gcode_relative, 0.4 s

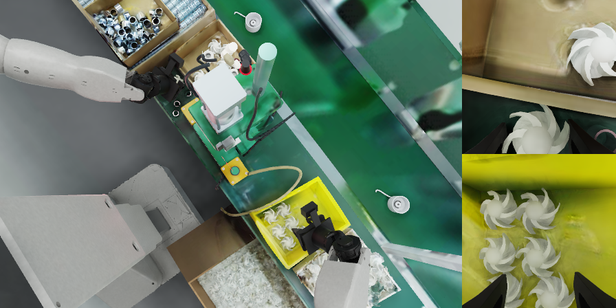R 506 -295 73, -19 40 -90, 96 -9 -25, 53. L 455 321 19, 52 9 -85, 24 -97 4, 49. Camera 397 -85 1117, 6 9 -99, 82 -58 -1

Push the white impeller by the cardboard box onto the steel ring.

T1 G91 G1 X2.0 Y-0.4 Z1.9 A0.0 B0.0 C0.0 S53.0
T2 G91 G1 X0.7 Y0.5 Z0.4 A0.2 B0.2 C-0.1 S5.9
